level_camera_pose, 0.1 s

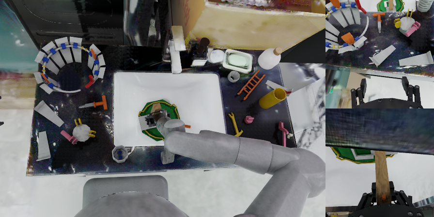R 102 893 263, -13 87 48, -96 0 -26, 24. L -379 740 212, 67 71 23, 24 9 -97, 71. Camera 881, 14 94 31, 99 -15 0
R525723316487587548404500474024 L405685303567571523524509403071

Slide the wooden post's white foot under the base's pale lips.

R525723316487587548404500474036 L407684302567571522524508403031
